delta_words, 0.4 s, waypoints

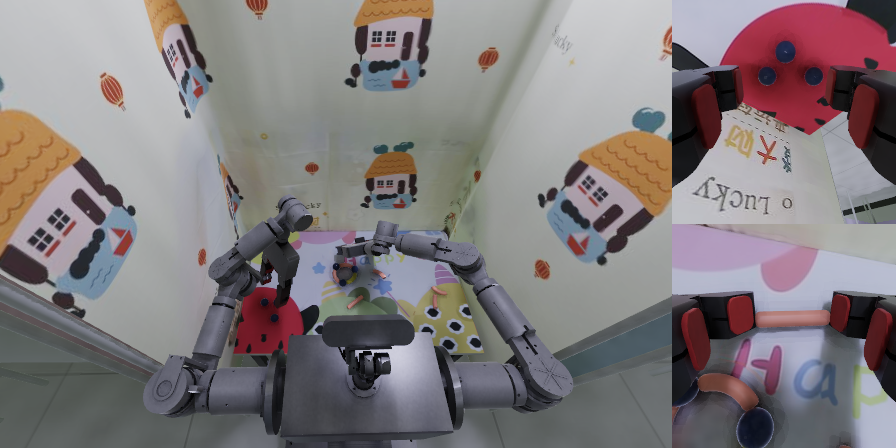R 84 1136 814, -15 79 60, 97 0 24, 61. L -260 1043 522, -24 95 -19, 57 -2 -82, 106. Camera 1162, 0 76 65, 100 0 0

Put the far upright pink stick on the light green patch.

R up 10 away 1 ccw 1 close 11 L down 1 tipaway 0 close 1
